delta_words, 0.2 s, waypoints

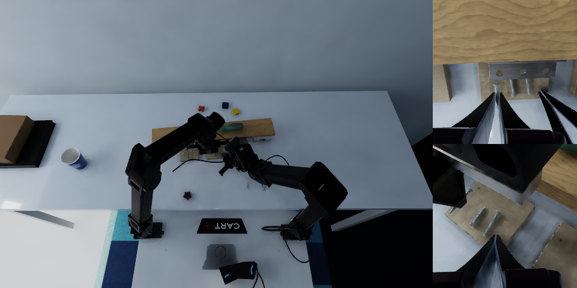R 22 912 451, -58 58 57, 70 1 71, 1. L -38 892 455, 9 99 8, 99 -10 8, 4. Camera 933, -1 87 49, 100 1 0

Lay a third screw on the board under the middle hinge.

R right 1 down 2 near 1 tipnear 1 tipright 1 open 1 L left 1 down 14 away 4 tipaway 1 tipleft 1 close 2
